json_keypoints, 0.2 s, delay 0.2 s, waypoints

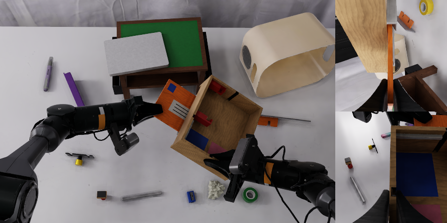R 274 -88 162, 32 85 -41, 92 -39 -8, 6. L 392 43 178, 30 -90 -32, 7 36 -93, 5. Camera -9 8 972, 45 1 -89, 2 -100 0
{"right": {"points": [235.1, -190.6, 211.2, 261.6, -83.0, 163.3, 285.5, -93.0, 161.1]}, "left": {"points": [355.6, 150.9, 217.1, 392.9, 47.8, 166.7, 391.1, 38.8, 189.9]}}

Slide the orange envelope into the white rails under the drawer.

{"right": {"points": [235.0, -190.4, 211.3, 264.5, -84.0, 163.4, 282.9, -91.7, 161.8]}, "left": {"points": [351.0, 145.5, 215.2, 390.5, 42.5, 166.8, 389.1, 35.2, 185.4]}}
